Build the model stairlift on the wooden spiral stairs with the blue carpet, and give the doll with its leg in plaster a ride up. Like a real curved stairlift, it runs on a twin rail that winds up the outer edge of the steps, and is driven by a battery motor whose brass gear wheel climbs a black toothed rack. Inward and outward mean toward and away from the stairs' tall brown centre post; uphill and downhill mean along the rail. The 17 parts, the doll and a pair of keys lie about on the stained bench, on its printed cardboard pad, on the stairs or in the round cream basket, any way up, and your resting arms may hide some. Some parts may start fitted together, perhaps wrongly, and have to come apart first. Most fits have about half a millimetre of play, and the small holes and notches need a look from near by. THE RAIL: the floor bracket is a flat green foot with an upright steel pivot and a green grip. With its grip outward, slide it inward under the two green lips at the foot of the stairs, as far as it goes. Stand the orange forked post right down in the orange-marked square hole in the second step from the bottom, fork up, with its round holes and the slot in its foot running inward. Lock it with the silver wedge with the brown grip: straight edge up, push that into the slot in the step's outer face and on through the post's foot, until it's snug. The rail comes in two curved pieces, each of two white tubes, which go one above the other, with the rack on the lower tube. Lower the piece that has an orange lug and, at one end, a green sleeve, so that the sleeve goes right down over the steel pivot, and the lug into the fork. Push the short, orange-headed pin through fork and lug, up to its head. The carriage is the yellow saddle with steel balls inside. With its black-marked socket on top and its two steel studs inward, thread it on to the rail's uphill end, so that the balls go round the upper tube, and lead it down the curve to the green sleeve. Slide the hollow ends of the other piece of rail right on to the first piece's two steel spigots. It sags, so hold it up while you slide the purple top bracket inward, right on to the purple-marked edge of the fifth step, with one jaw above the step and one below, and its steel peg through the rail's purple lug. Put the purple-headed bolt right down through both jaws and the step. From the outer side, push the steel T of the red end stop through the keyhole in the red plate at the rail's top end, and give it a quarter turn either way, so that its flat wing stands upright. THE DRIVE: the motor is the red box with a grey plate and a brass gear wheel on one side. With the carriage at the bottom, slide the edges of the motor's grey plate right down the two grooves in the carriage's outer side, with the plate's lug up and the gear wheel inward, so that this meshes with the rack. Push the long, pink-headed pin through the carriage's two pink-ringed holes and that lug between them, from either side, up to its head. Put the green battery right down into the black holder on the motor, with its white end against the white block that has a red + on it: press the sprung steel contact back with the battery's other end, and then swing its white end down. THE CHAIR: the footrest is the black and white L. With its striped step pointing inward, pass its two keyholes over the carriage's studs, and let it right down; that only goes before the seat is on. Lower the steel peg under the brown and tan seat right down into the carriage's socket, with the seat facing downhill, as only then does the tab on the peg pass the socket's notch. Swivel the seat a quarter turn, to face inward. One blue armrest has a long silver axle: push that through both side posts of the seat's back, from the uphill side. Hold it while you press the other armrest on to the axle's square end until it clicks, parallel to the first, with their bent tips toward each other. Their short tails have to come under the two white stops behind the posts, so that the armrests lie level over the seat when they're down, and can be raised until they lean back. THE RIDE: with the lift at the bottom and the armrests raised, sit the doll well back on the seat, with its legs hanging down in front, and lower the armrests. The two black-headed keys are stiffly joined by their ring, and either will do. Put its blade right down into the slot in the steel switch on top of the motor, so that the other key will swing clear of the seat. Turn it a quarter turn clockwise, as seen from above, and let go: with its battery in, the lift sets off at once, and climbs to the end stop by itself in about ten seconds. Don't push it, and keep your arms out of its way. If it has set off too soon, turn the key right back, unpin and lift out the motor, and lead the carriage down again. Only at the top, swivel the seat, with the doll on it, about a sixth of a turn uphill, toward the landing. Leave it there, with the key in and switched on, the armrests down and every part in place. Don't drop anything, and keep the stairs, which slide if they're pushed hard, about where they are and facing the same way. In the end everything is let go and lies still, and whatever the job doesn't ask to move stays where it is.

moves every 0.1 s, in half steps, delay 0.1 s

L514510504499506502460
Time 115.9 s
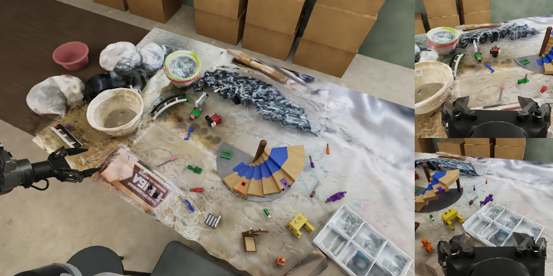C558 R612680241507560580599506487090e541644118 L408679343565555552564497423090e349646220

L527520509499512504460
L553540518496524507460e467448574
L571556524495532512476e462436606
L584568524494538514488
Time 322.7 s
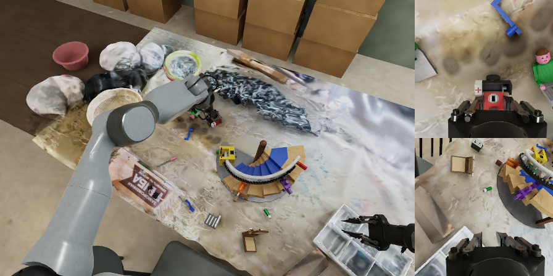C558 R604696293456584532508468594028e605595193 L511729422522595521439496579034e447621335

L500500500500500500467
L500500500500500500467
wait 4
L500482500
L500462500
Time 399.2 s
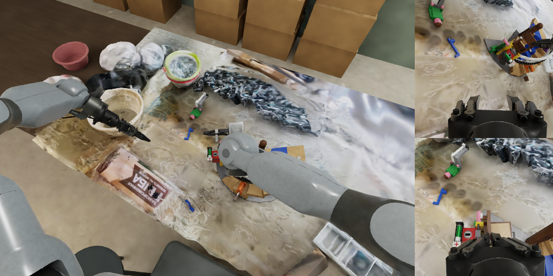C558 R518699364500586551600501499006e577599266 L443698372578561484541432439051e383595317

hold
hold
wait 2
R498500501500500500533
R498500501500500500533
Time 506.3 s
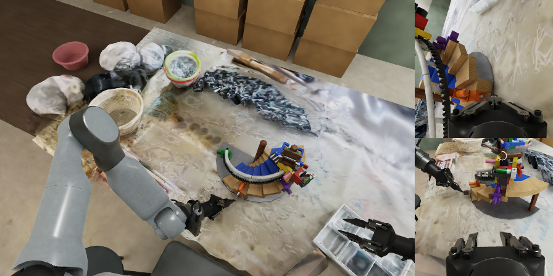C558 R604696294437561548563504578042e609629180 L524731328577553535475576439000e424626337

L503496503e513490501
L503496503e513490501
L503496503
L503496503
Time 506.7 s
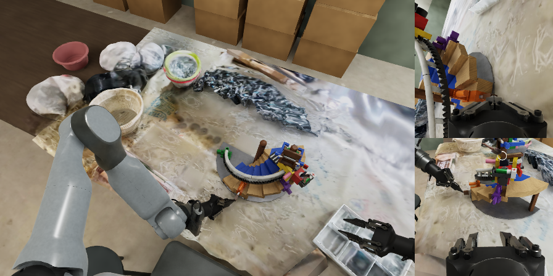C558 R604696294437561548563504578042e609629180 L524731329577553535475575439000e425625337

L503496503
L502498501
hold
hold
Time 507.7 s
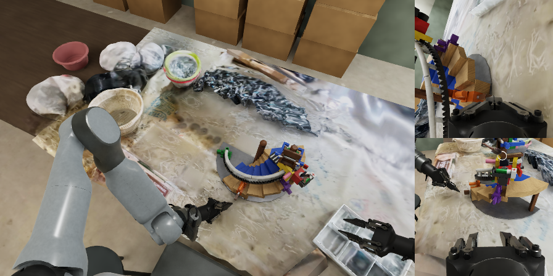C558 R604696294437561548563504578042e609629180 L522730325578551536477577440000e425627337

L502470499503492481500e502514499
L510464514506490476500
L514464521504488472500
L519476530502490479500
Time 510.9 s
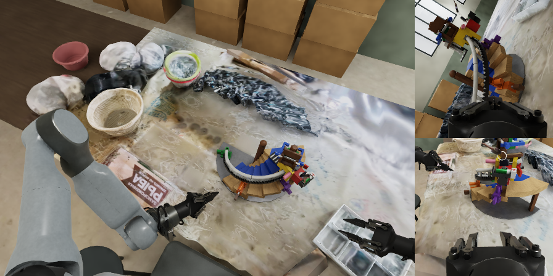C558 R604696294437561548563504578042e609629180 L508712329583530547503582443000e405626334

L499500496
L499500496
L499502496
L499502496
L499502496
L499502496
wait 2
L499500498500502500540
L499500498500502500540
L501500502500500500532
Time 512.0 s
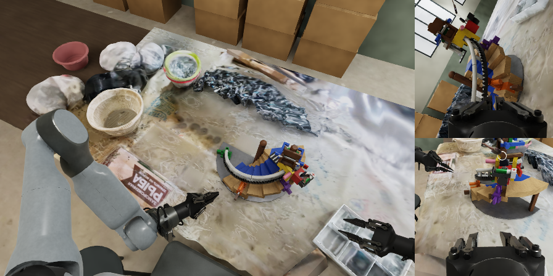C558 R604696294437561548563504578042e609629180 L508712329583530546502582443017e405626334

L501498502500500500513
hold
hold
hold
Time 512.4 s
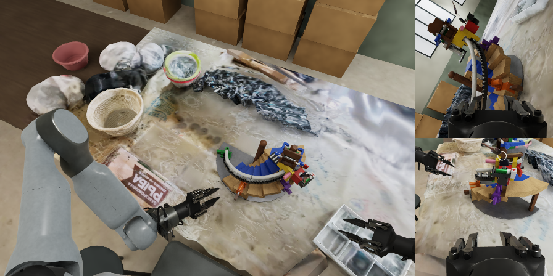C558 R604696294437561548563504578042e609629180 L508712329583530546502582443039e405626334

hold
hold
hold
hold
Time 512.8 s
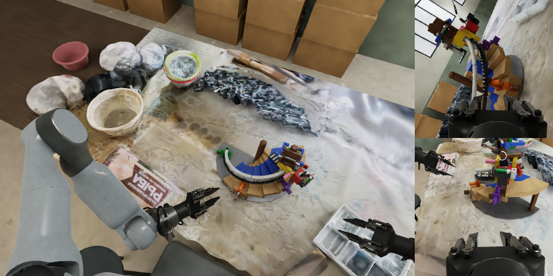C558 R604696294437561548563504578042e609629180 L508712329583530546502582443039e405625334

hold
hold
hold
hold
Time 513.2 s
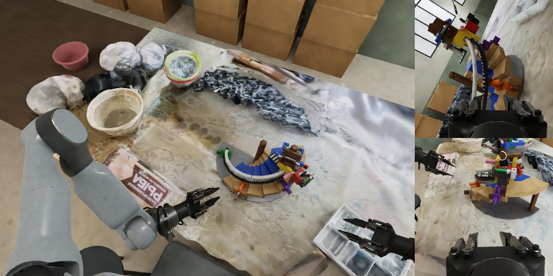C558 R604696294437561548563504578042e609629180 L508711329583530546502582443039e405625334

hold
hold
hold
hold
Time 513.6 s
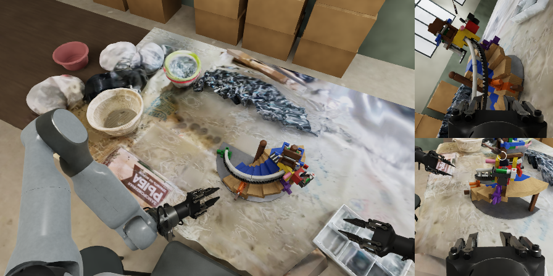C558 R604696294437561548563504578042e609629180 L508711329583530546502582443039e405625334

done
